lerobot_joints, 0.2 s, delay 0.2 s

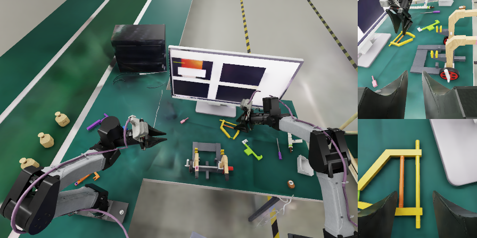R joints 21 144 107 -8 -46 -36, 516 -111 24, 21 84 -49, 97 -24 1, 49. L joints -15 64 22 40 55 14, 260 212 212, 35 -94 -2, -92 -33 -22, 19. Camera -141 80 869, 60 11 -79, 18 -98 0
{"right_j1.pos": 20.7, "right_j2.pos": 143.7, "right_j3.pos": 107.0, "right_j4.pos": -8.0, "right_j5.pos": -45.9, "right_j6.pos": -36.1, "right_grip.pos": 57, "left_j1.pos": -14.6, "left_j2.pos": 63.9, "left_j3.pos": 22.2, "left_j4.pos": 39.7, "left_j5.pos": 55.0, "left_j6.pos": 14.4, "left_grip.pos": 22}

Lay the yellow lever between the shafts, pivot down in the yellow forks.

{"right_j1.pos": 21.4, "right_j2.pos": 143.9, "right_j3.pos": 106.7, "right_j4.pos": -8.3, "right_j5.pos": -45.4, "right_j6.pos": -36.5, "right_grip.pos": 56, "left_j1.pos": -14.6, "left_j2.pos": 63.9, "left_j3.pos": 22.2, "left_j4.pos": 39.7, "left_j5.pos": 55.0, "left_j6.pos": 14.4, "left_grip.pos": 22}
